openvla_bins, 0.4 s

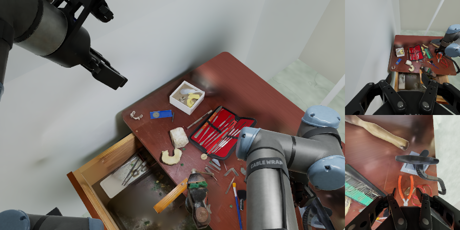R 345 250 799, -1 79 61, 33 58 -75, 62. L -128 -93 552, 35 19 92, 67 63 -39, 88. Camera 851, 0 -54 -84

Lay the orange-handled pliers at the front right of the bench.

132 136 135 130 127 129 183 128 128 128 128 128 128 255
